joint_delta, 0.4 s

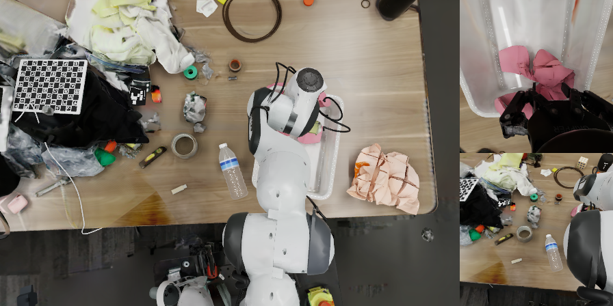R joints 1 49 -17 -93 19 140 -10, 662 -158 74, 0 1 -100, 25 97 1, 67. Camera 404 61 1352, 10 -1 -100, -9 -100 0

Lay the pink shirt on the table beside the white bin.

R484526509510506522483440
